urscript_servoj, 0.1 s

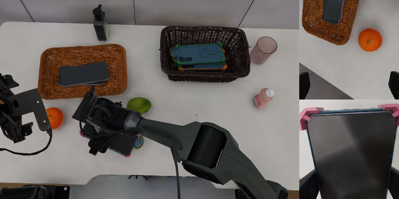R joints 65 133 -103 -4 61 2, 199 128 74, 3 9 -100, 92 -40 0, 79. L joints 6 59 -46 0 58 75, 227 328 241, 41 5 -91, -85 -33 -40, 99. Camera 3 1 907, 35 0 -94, 2 -100 1
servoj([1.1339, 2.3146, -1.8028, -0.0612, 1.0635, 0.0388]) # right
rq_move(52) # right
servoj([0.1016, 1.0213, -0.7982, 0.0049, 1.0132, 1.3154]) # left
rq_move(2) # left

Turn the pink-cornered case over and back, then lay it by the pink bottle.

servoj([1.0933, 2.1714, -1.7020, -0.0671, 0.8860, -0.0180]) # right
rq_move(157) # right
rq_move(0) # left
